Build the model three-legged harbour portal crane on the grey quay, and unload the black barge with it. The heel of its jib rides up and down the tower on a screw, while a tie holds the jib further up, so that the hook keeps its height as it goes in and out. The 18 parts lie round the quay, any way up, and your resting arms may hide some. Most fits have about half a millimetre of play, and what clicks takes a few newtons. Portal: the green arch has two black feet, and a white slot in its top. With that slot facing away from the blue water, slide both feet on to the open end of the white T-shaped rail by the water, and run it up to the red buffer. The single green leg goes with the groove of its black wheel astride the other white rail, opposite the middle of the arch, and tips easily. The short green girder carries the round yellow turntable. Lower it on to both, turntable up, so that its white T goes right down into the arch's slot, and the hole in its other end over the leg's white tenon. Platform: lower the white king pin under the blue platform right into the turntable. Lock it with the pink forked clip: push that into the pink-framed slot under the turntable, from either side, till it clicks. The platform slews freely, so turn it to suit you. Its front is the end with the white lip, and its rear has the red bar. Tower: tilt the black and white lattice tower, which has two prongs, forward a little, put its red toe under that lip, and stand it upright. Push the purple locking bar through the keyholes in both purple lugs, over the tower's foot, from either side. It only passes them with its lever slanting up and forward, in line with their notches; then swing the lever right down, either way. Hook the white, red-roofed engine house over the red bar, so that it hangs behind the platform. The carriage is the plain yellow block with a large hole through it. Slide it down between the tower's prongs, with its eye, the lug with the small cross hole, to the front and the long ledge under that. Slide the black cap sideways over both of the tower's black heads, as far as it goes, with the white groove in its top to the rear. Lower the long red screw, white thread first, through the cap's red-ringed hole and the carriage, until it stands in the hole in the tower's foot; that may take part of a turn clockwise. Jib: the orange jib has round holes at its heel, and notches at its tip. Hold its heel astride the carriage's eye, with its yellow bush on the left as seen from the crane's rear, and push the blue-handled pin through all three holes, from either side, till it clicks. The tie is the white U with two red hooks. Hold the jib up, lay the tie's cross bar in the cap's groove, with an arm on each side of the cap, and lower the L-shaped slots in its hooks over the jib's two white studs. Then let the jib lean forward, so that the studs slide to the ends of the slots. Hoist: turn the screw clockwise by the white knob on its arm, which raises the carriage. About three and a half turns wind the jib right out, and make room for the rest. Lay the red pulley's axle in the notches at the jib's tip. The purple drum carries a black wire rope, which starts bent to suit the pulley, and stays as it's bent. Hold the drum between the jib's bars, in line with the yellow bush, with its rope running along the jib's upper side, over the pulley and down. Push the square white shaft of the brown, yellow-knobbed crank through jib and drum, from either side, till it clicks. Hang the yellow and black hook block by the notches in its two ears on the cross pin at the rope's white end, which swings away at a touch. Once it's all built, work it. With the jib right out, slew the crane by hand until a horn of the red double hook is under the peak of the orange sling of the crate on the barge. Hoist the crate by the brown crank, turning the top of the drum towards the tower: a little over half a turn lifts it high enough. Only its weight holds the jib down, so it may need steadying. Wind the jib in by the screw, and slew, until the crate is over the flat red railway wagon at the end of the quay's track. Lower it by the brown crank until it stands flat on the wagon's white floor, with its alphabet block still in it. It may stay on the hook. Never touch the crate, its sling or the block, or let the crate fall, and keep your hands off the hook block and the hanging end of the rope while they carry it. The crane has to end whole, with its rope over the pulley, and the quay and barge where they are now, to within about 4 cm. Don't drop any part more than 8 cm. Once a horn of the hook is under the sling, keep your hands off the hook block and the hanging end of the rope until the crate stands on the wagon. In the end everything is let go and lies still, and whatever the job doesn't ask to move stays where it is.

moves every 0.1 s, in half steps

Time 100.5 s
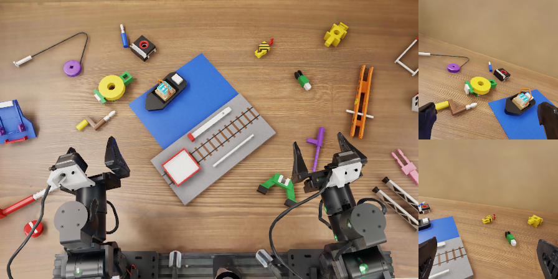C572 R552669309476504597597496524091 L432675308486513598595472517090

R496504502489496487479
R494510502480492477479
R492504501476488468476
R490488501480484467485
R486496501480480467492
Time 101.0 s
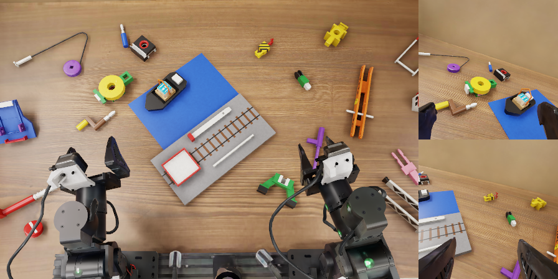C572 R552675309474528592594487531056 L432675308486513598595472517090

R486508503478478464500
R486522501478476466500
R486528499478474468500
R486532497478472470494
R486534495478470472494
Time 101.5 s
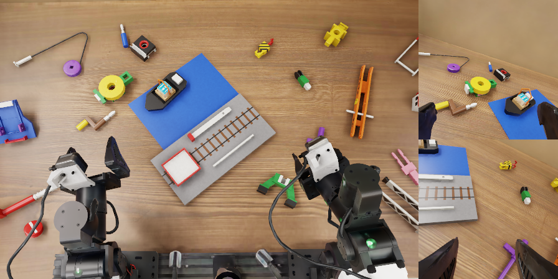C572 R550686308470555578585478548051 L432675308486513598595472517090

R487532491478468476495
R487532489475466478500
R485530487477464482495
R485530487477462484500
R485528483477462488495
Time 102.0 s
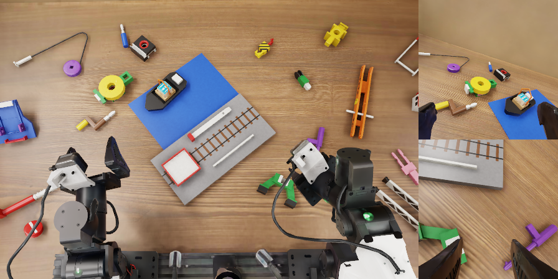C572 R548699303466577554571483569043 L432675308486513598595472517090

R483524481476462492500
R486506493488470497500
R486502495492472501500
R486502493490474503500
R487504491488474503500
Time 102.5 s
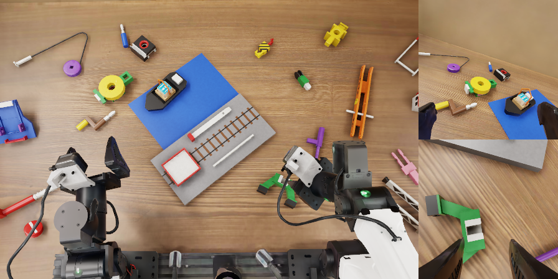C572 R547706298461586533557495582041 L432675308486513598595472517090

R488496499494480504500
R488492501498484506500
R490492503497486508500
R490494499495486508500
R490494499495486508500
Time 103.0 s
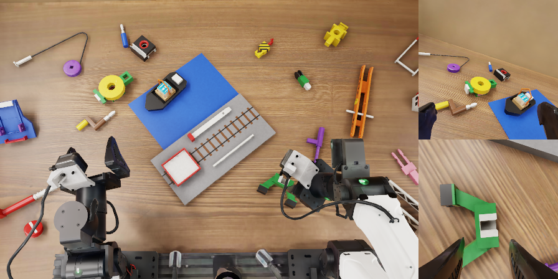C572 R546708295458588521550503587041 L432675308486513598595472517090

R490494501495486508500
R490494501495486508500
R492490505500490506500
R493486510504492506500
R493484514506496506500
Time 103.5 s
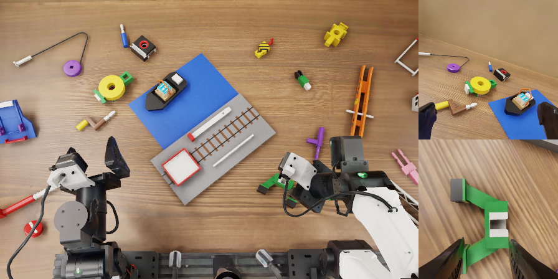C572 R545710293456588515545508589041 L432675308486513598595472517090

R495486514506498506500
R495486514504498504500
R495486512504498504500
R495488510
R498494506
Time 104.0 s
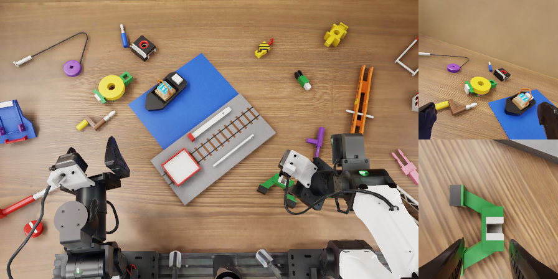C572 R545708294454587516544507590041 L432675308486513598595472517090

R498496502
hold
hold
hold
R493514508
R487526511502498500500
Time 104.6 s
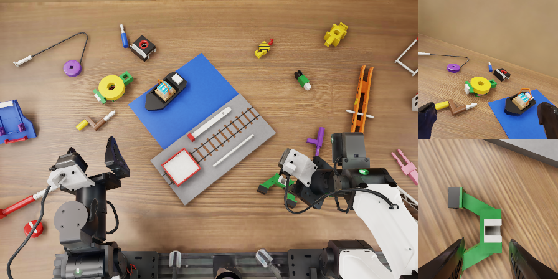C572 R544708296453587517544506590041 L432675308486513598595472517090

R485532511
R484536495
R487538487492500499500
R489536483492500499500
R493530483492500499500
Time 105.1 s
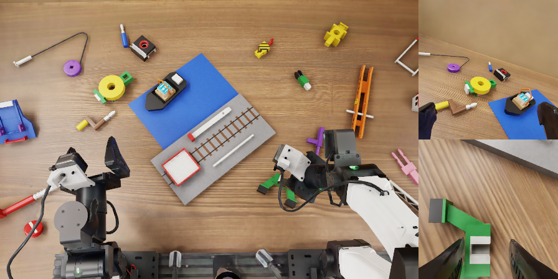C572 R542712300452586518542504590041 L432675308486513598595472517090

R493528481492500499500
R491528483494500500500
R489530483494500500500
R494532477492502497500
R498532472490502495500
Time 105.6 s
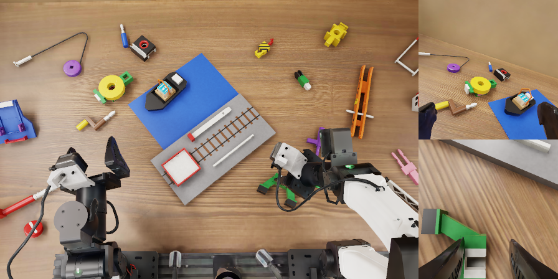C572 R540713302450584520542503591041 L432675308486513598595472517090

R502532468488502493500
R504532468488500493500
R506532468488500493500
R506532468488500493500
R506530468489500491500
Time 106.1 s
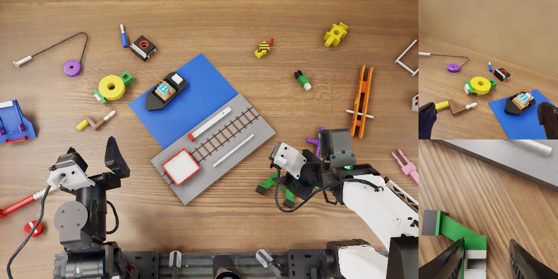C572 R539713302449583520542504590041 L432675308486513598595472517090

R508530470489500491500
R510530471489500489500
R512530471489500489500
R512528473491500489500
R512528473491500489500
R512530473489500489500
R512530473491500489500
R512528473491500489500
R514528473491500489500
R514528473491500489500
R500500500500500500500
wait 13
R513490491498500498500
R527478484496502496500
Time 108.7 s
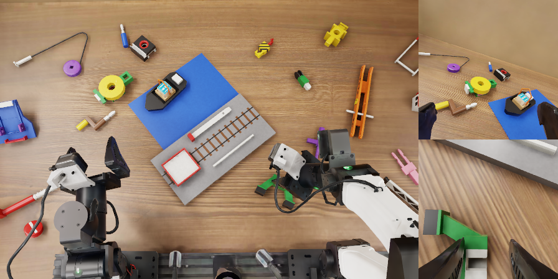C572 R539713299449584517542508590041 L432675308486513598595472517090

R533466482498500494500
R536454499506500494500
R533444512514498497500
R533436520516498497500
R520446525518498499500
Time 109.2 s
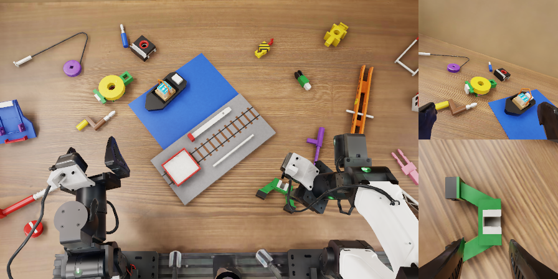C572 R546709291454588510544513589041 L432675308486513598595472517090

R510460533520496501500
R504468532518498503500
R502470528516500503500
R500470528514500503500
R500470528514500503500
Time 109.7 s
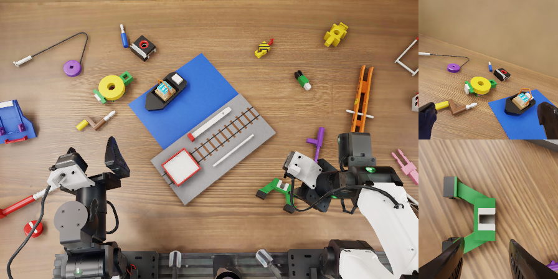C572 R547707293455588513543509590041 L432675308486513598595472517090

R500478524512500503500
R497486512506500504500
R496492504
R496494504
R496496502
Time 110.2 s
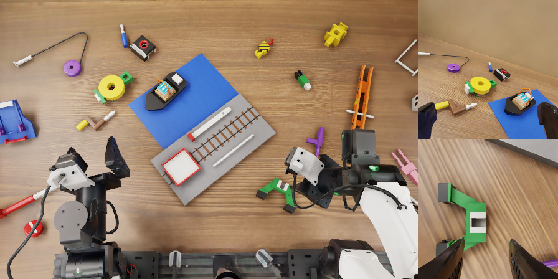C572 R548705295454587516543506590041 L432675308486513598595472517090

R496498502
hold
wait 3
R496506494
R493510491
R489516485
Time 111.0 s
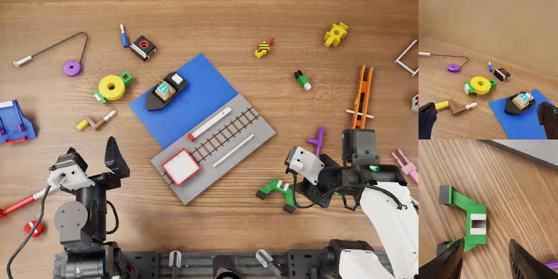C572 R547704296453587516543506590041 L432675308486513598595472517090

R487520483
R488524477
R488526477
R491522479
R495520482
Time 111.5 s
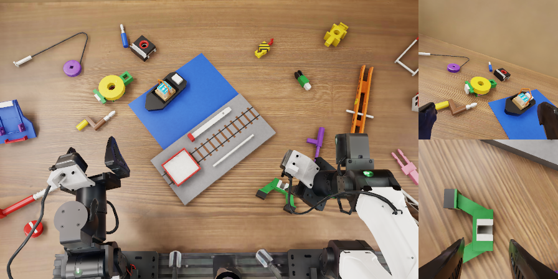C572 R545706294452586516543506590041 L432675308486513598595472517090

R499516486
R499516488
R499516488
R499516488
R501512488
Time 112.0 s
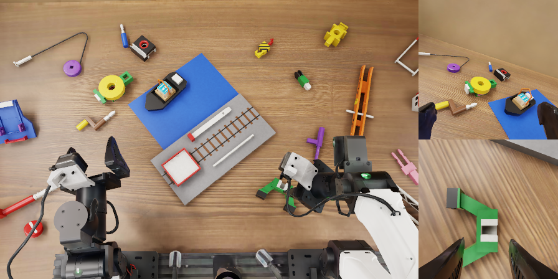C572 R544707293452587515543508590041 L432675308486513598595472517090

R502508494
R504504498
R502502500
R502502500
hold
